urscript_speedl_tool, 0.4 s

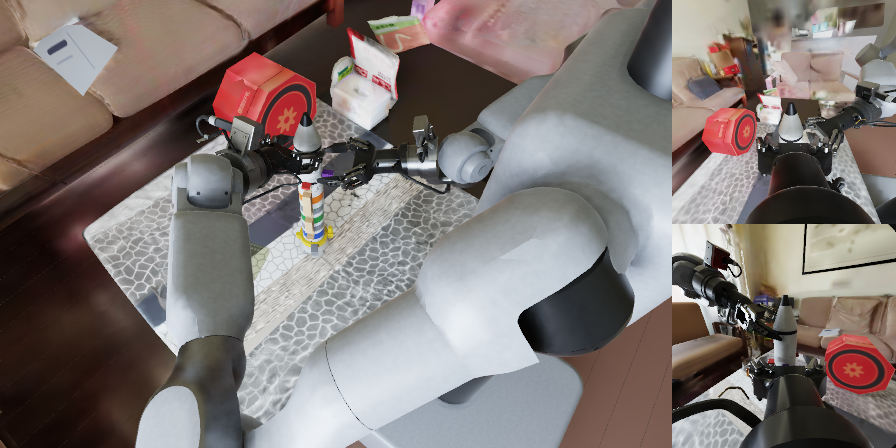R -34 676 630, -95 26 16, 16 0 99, 84. L -55 623 634, 45 46 76, 86 1 -51, 76. Camera 992, 0 82 58, 100 0 0

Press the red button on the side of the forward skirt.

speedl(in_tool([-0.001, 0.001, 0.025, 0.00, 0.00, 0.00]), a=5) # right
rq_move(12) # right
speedl(in_tool([0.000, 0.000, 0.000, 0.00, 0.00, 0.00]), a=5) # left
rq_move(33) # left
